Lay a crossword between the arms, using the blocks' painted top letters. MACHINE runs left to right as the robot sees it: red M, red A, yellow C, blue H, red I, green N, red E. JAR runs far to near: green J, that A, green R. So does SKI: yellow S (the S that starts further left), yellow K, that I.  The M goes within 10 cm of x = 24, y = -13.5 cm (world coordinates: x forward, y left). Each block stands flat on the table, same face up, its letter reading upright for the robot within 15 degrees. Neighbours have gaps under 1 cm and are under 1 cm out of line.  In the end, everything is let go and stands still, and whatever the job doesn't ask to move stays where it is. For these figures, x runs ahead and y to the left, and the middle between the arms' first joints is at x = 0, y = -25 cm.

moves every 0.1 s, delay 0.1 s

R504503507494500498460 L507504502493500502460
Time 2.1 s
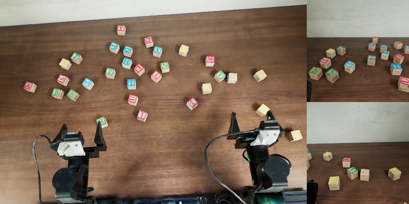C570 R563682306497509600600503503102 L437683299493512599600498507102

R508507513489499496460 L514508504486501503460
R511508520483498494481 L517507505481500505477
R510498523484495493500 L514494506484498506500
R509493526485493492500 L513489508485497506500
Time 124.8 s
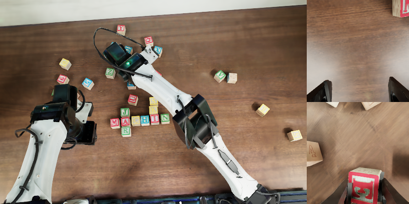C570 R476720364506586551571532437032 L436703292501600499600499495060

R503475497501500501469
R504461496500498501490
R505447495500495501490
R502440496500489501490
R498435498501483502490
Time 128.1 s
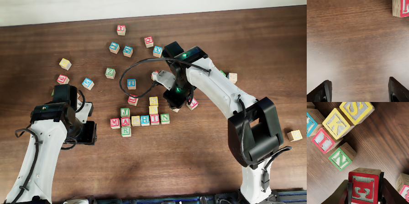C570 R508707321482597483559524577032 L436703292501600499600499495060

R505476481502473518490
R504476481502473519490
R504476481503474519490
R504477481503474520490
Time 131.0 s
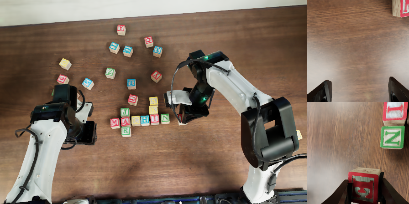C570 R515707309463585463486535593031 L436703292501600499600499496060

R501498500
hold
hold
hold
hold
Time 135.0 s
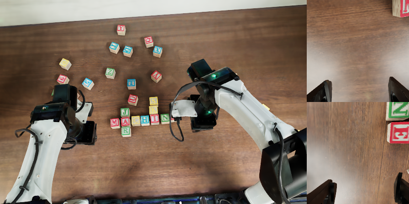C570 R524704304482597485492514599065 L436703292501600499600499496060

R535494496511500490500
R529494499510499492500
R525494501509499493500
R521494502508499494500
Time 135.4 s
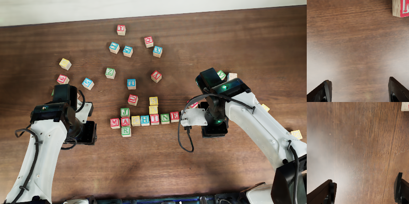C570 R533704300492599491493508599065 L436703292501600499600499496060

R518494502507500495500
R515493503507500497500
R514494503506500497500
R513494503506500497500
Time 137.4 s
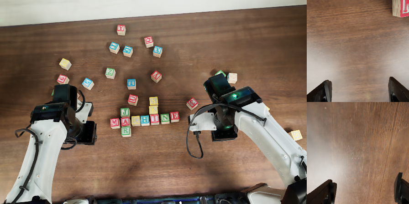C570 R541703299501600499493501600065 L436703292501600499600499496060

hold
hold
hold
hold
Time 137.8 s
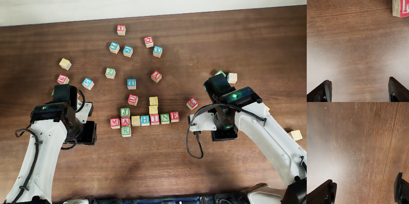C570 R541703299501600499493501600065 L436703292501600499600499496060

hold
hold
hold
hold
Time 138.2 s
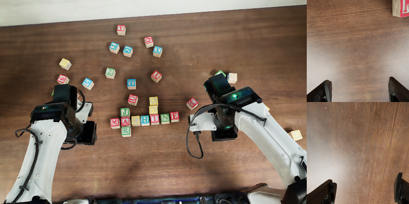C570 R541703299501600499493501600065 L436703292501600499600499496060

done
